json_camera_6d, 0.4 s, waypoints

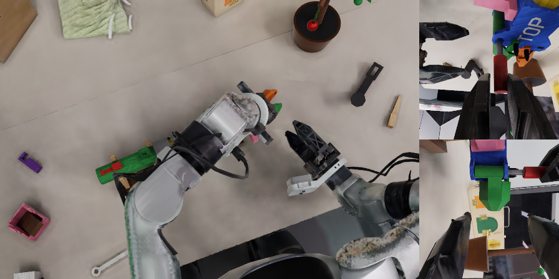R 163 -17 895, -65 -73 21, 5 -32 -95, 50. L 104 -51 845, 44 -10 89, -62 -75 22, 12. Camera 940, 0 -30 -96
{"right": {"position": [0.163, -0.017, 0.895], "rotation": [-0.760, 0.605, -0.239, 0.047, -0.316, -0.948], "gripper": 0.050}, "left": {"position": [0.104, -0.051, 0.845], "rotation": [-0.648, 0.654, 0.392, -0.623, -0.750, 0.223], "gripper": 0.012}}

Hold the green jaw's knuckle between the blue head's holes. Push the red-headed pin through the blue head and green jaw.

{"right": {"position": [0.163, -0.017, 0.895], "rotation": [-0.760, 0.605, -0.239, 0.047, -0.316, -0.948], "gripper": 0.050}, "left": {"position": [0.103, -0.047, 0.859], "rotation": [-0.654, 0.650, 0.387, -0.621, -0.753, 0.216], "gripper": 0.008}}
